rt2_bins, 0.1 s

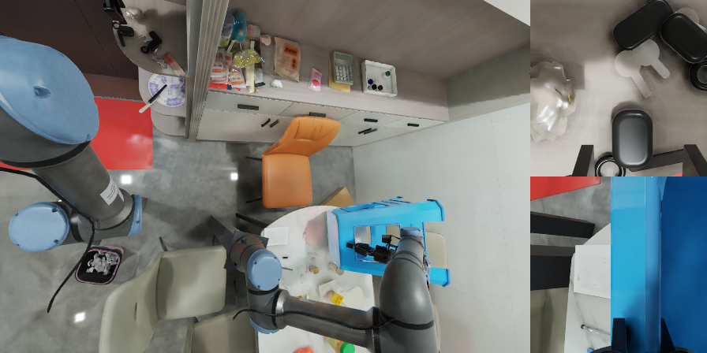R 151 -808 47, 0 65 -76, 27 -73 -62, 16. L 667 391 125, 7 -15 -99, -91 -42 0, 50. Camera 175 28 878, 18 -33 -93, 28 -89 37

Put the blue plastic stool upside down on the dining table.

0 127 131 127 125 127 128 255 128 128 128 128 128 128 109
